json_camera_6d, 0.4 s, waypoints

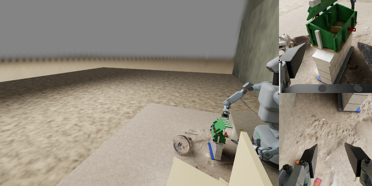R 1223 424 2030, -31 92 -24, -94 -25 23, 44. L 980 483 1444, -20 -2 98, 98 6 20, 79. Camera 1219, 0 -96 -28
{"right": {"position": [1.223, 0.424, 2.030], "rotation": [-0.154, -0.300, -0.941, -0.939, -0.252, 0.234], "gripper": 0.044}, "left": {"position": [0.980, 0.483, 1.444], "rotation": [0.063, -0.998, -0.008, 0.978, 0.060, 0.201], "gripper": 0.079}}

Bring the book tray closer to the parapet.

{"right": {"position": [1.288, 0.514, 2.083], "rotation": [-0.252, -0.051, -0.966, -0.960, -0.111, 0.256], "gripper": 0.045}, "left": {"position": [0.983, 0.497, 1.435], "rotation": [0.007, -0.993, -0.115, 0.956, -0.027, 0.291], "gripper": 0.080}}
